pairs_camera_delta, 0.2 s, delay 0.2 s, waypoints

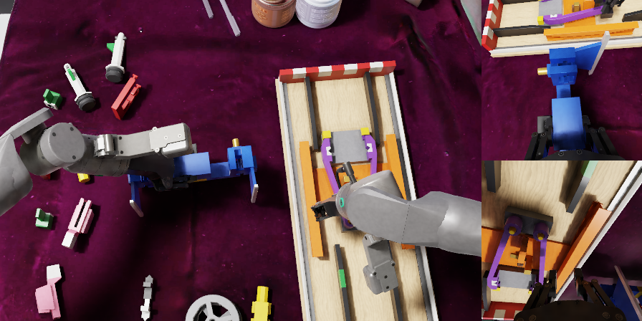R 148 72 1064, -14 6 99, -90 40 -15, 23. L -88 9 1058, 68 9 73, 13 96 -25, 37. Camera 1113, 0 -32 -95

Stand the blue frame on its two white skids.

R: position x=-21 y=+13 z=-7 rotation rx=+0.4 ry=-2.9 rz=-5.1 grip=+1 | L: position x=+4 y=-1 z=-10 rotation rx=+6.0 ry=+0.0 rz=+0.0 grip=-37
